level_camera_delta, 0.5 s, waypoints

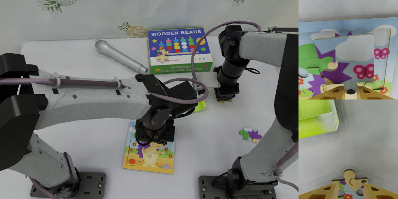R 223 602 371, 1 100 5, -8 -5 100, 23. L 9 585 210, 4 100 3, 99 -4 -15, 10. Camera 635, -2 87 50, 100 2 0

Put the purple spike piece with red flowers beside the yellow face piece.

R486423498507501501501 L417487513500500497494
